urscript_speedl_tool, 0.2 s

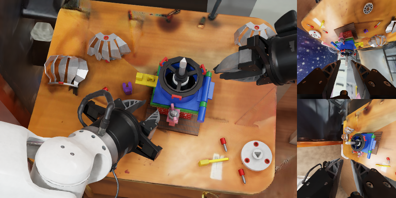R 133 655 324, -78 62 11, 61 79 -6, 23. L 0 703 279, 46 60 65, -82 1 57, 29. Camera 924, 0 92 39, 100 0 0

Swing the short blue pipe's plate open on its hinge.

speedl(in_tool([0.019, -0.036, 0.027, -0.13, -0.10, -0.32]), a=5) # right
rq_move(186) # right
speedl(in_tool([0.009, -0.006, -0.050, -0.07, 0.27, -0.03]), a=5) # left
rq_move(162) # left
